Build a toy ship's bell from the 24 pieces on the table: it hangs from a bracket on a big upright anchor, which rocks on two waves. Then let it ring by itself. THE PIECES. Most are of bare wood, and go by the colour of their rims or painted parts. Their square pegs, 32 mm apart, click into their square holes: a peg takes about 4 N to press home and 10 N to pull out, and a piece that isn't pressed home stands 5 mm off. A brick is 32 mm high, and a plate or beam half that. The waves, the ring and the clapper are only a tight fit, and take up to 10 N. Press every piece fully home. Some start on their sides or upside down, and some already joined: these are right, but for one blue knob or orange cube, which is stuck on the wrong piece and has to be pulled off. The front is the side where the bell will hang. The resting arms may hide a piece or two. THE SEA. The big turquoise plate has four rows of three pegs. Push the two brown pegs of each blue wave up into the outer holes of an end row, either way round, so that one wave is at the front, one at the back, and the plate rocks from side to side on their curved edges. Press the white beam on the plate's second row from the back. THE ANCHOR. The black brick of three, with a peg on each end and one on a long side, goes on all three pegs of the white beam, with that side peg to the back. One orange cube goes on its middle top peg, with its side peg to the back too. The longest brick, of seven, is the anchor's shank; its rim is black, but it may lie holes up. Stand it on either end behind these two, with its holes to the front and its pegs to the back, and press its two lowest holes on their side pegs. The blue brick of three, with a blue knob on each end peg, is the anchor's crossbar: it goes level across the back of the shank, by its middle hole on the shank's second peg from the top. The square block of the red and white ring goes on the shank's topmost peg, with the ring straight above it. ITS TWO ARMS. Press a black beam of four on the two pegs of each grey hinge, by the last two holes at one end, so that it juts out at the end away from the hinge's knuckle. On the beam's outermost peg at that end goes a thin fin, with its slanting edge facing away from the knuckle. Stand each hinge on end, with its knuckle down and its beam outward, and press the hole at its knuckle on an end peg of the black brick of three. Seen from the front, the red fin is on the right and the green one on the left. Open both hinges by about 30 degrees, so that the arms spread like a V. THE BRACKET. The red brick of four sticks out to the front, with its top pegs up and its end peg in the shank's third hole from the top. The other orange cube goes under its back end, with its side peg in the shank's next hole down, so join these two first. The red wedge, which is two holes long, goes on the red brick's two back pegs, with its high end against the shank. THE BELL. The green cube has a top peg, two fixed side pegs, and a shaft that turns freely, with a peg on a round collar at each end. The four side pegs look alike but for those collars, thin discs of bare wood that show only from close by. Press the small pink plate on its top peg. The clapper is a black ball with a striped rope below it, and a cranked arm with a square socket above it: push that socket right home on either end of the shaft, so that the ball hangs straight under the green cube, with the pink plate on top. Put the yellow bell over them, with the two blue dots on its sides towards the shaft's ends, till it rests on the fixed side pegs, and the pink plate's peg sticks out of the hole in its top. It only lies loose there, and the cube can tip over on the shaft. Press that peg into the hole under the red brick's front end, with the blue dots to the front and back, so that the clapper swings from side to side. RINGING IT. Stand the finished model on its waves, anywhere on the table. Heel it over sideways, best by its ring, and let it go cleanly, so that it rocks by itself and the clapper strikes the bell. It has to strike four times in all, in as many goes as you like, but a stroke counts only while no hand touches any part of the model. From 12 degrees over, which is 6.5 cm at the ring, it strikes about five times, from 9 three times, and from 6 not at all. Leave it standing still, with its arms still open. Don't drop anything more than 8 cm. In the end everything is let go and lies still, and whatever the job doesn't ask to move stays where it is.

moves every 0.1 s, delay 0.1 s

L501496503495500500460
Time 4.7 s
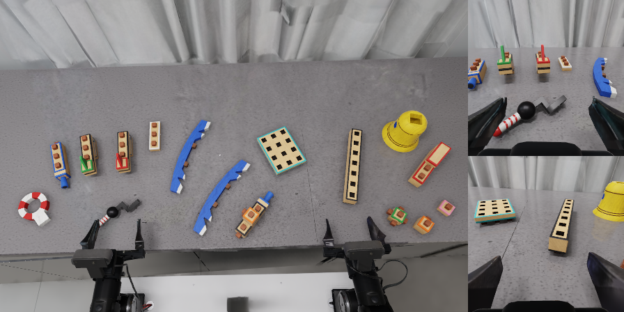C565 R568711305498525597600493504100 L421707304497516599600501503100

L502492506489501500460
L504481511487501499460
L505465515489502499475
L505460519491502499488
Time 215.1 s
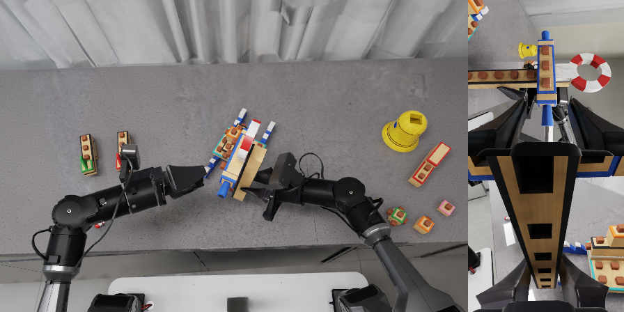C565 R502682319413539530537510592031 L482652311591518537520402501049

R524491494505509501490 L500529519512495516500
R525492495505510501490 L501530521513494517500
R525494496505510501490 L501531522514494518500
R525495497505510501490 L500531523515493518500
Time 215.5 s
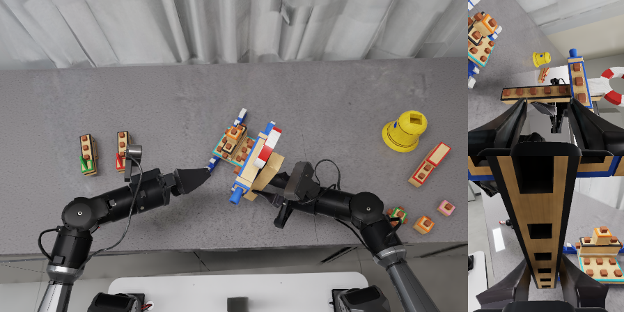C565 R509677316415534540544504590031 L482659315586527543536407488049

R525496497505510500490 L500532524515493518500
R517499499502507500490 L499532524516493518500
R509503501500504500490 L498531525516493519500
R504506503498503500490 L498531526517493520500
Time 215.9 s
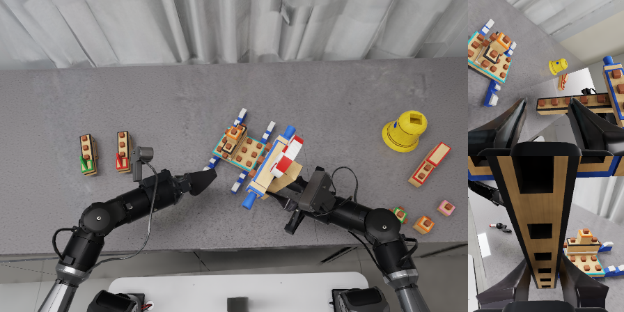C565 R515673314418530549551497586031 L483667319579534551552418475049

R503508504497503500490 L498531527518492520500
R503508505497502501490 L497531527519493520500
R503508506497503501490 L497530528520493520500
R503506506497502501490 L496528528521493520500
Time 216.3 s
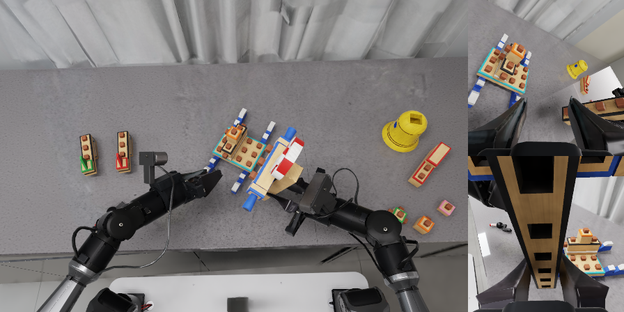C565 R516674314419531549551497586031 L484676323570539560566433466049

R502503505 L496525528523493520500
R501502504 L496523527524494520500
R500501503 L497520527526495520500
L499517527527497519500
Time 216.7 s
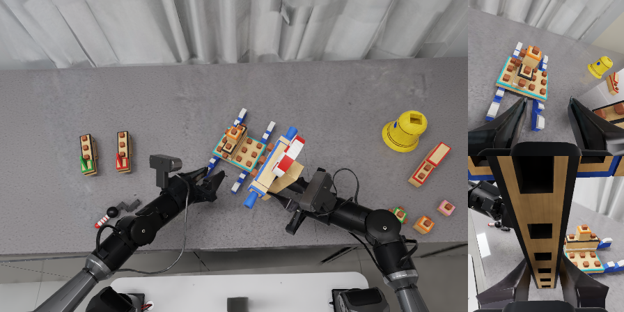C565 R516675315419531550552499585031 L485687329560541569578452460049

L500514526529498519500
L502510524529499517500
L503505521527500515500
L504498518525501512500
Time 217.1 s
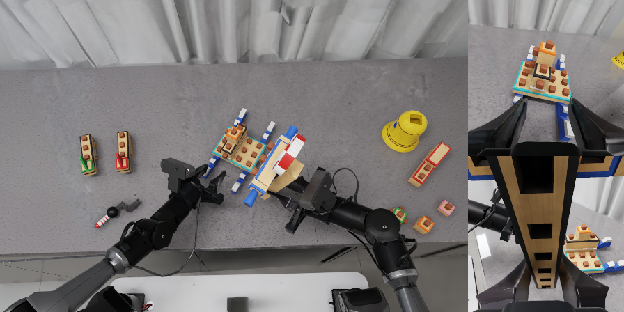C565 R516675315419531550552500585031 L484698335551539577586474457049

L506492515522502510500
L507488513520503508500
L508486512518503507500
L508486511518503506500
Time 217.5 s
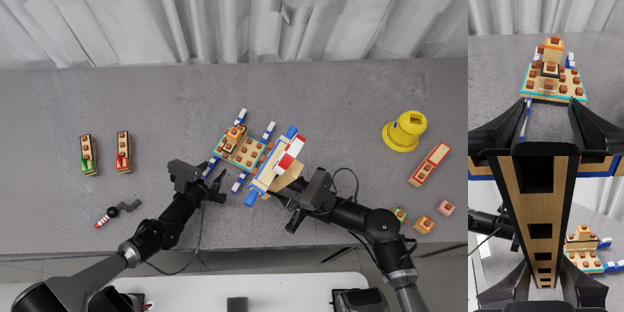C565 R516675315419531550552499585031 L484703338546537581588486456049

L509485511517503505500
L509484510517503505500
L509482509517504504500
L509479507516504503500
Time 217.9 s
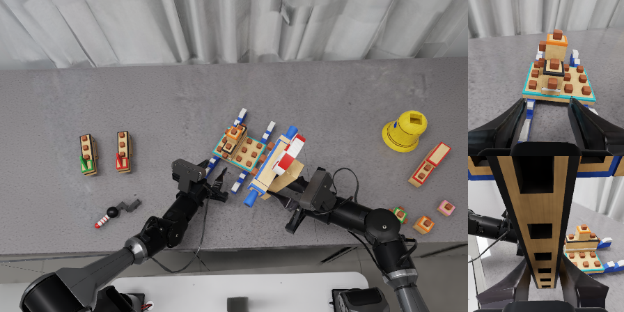C565 R516675315419531550552499585031 L484706341544536582589491456049

L508477505515504502500
L508476504514504502500
L508476504514504501500
L508476504514504501500
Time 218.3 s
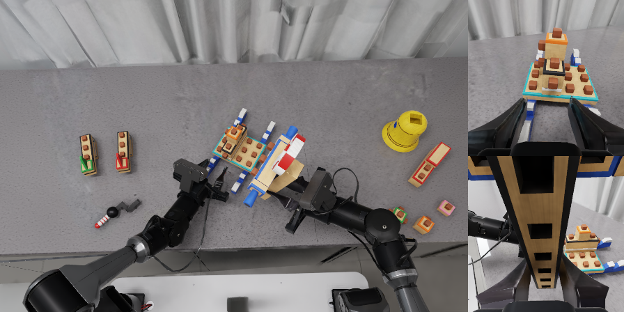C565 R516675315419531550552499585031 L484706341544536582589493455049

L508475503514504501500
L507477503513503501500
L505482502510503500500
L503486502507502500500
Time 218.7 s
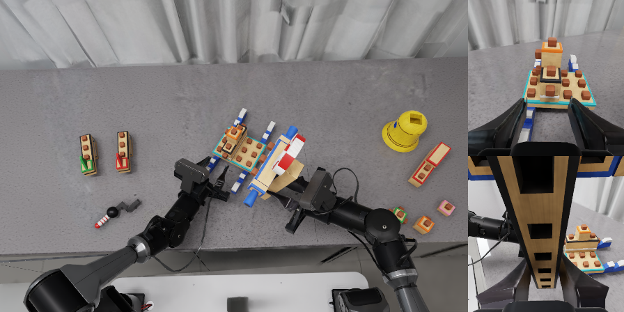C565 R516675315419531550552499585031 L486703342545530584588497453049

L502492501504501500500
L500496501
L499497501
L499498501
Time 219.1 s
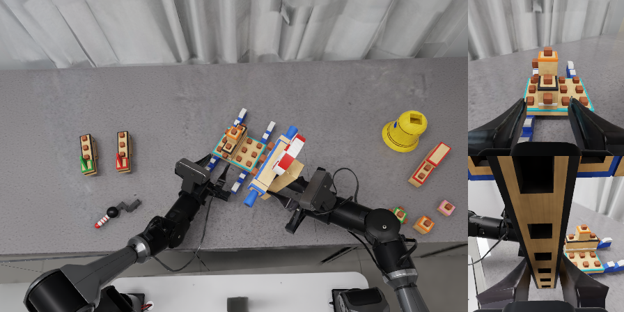C565 R516675315419531550552499585031 L486701342547527584587500452049

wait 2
L506501510
L510502517
L510504516
L508505515
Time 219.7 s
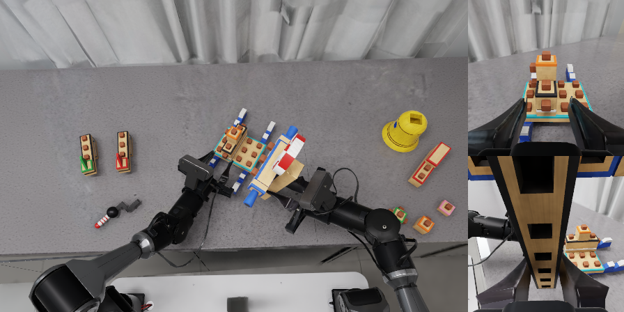C565 R516675315419531550552499585031 L489701345547526584587500451049

L507505513
L507503513
L506503511
L504501510
